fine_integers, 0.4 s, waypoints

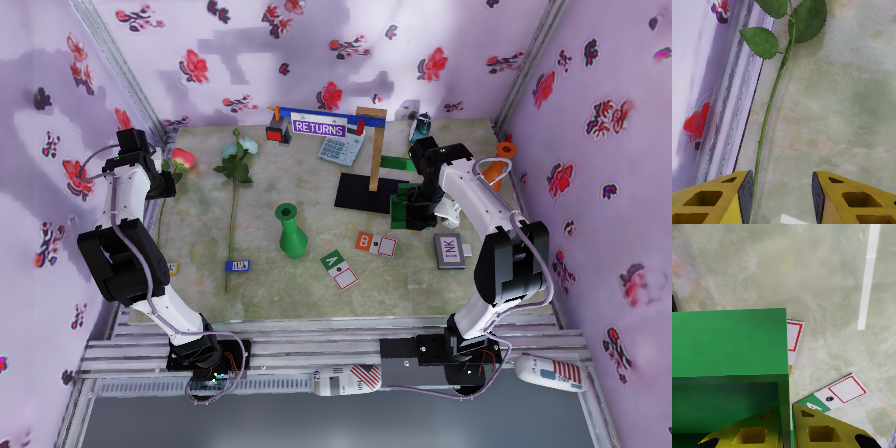R 278 -202 147, -2 19 -98, -100 9 4, 3. L 396 454 154, 40 27 -88, 26 -95 -17, 31. Camera -188 -22 942, 51 1 -86, -2 -100 -2
27762,-20233,14660,-20301,22306,2356,290,39585,45418,15436,-28250,-3135,-6382,3085

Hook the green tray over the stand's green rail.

34396,-17454,15360,-18670,22727,2551,0,37489,49466,9384,-29600,-980,-4231,3048
